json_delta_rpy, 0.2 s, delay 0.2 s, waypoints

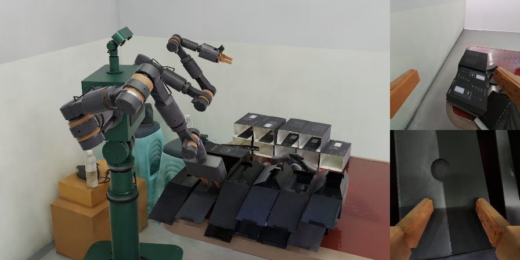R 425 -261 88, 22 45 -87, 92 -39 2, 41. L 457 403 422, 94 -1 -35, -1 -100 -1, 72. Camera 525 -1775 855, -10 93 -34, 99 11 0

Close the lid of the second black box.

{"right": {"position": {"x": -5.1, "y": -8.6, "z": 32.0}, "rotation": {"roll": 0.8, "pitch": 1.3, "yaw": -1.3}, "grip": 0.39}, "left": {"position": {"x": -0.1, "y": -2.2, "z": 1.9}, "rotation": {"roll": 0.1, "pitch": 0.0, "yaw": -0.1}}}
